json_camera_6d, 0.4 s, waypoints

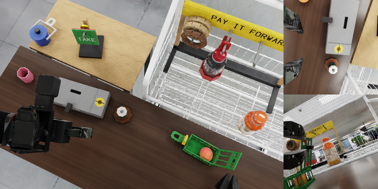R 249 235 856, 36 -91 21, -34 8 94, 24. L -181 104 900, 27 11 96, 95 13 -28, 61. Camera 985, 0 -29 -96
{"right": {"position": [0.249, 0.235, 0.856], "rotation": [0.870, 0.407, 0.279, -0.337, 0.078, 0.938], "gripper": 0.024}, "left": {"position": [-0.181, 0.104, 0.900], "rotation": [0.156, -0.985, 0.067, 0.951, 0.131, -0.279], "gripper": 0.061}}

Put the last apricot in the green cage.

{"right": {"position": [0.249, 0.235, 0.856], "rotation": [0.870, 0.407, 0.279, -0.338, 0.079, 0.938], "gripper": 0.026}, "left": {"position": [-0.287, 0.090, 0.921], "rotation": [-0.219, -0.946, 0.240, 0.973, -0.230, -0.015], "gripper": 0.064}}
